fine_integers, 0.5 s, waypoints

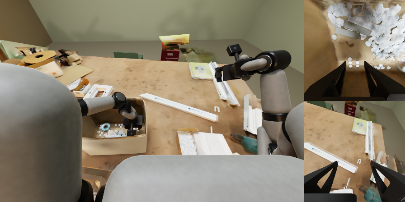R 553 -309 345, 75 -13 -65, 2 -98 21, 89. L 426 162 45, -1 1 -100, -3 100 1, 49. Base. Camera 62 58 659, 70 0 -72, 0 -100 0
55283,-30939,34472,26918,1509,12141,8913,42560,16155,4545,393,-31303,-230,4878,0,0,0

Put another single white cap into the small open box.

55294,-30943,34518,26980,1487,12249,8912,42524,15945,3437,389,-31288,-225,5036,-29,22,-10
